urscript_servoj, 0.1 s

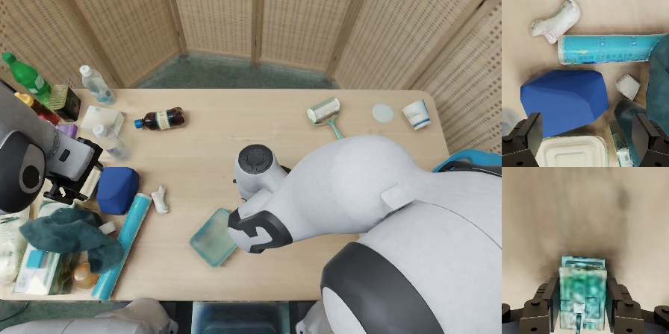R joints 11 11 17 -156 -13 166 93, 339 -46 27, 0 -1 -100, -99 13 0, 32. L joints 2 -36 12 -159 9 122 70, 325 333 245, -1 1 -100, -95 30 1, 63. Camera 114 -36 884, 36 0 -93, 1 -100 0
servoj([0.1880, 0.1853, 0.2994, -2.7226, -0.2351, 2.8919, 1.6251]) # right
rq_move(160) # right
servoj([0.0345, -0.6345, 0.2127, -2.7684, 0.1548, 2.1304, 1.2192]) # left
rq_move(65) # left

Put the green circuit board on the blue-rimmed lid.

servoj([0.1507, 0.0316, 0.3929, -2.7438, -0.0441, 2.7715, 1.5057]) # right
rq_move(255) # right
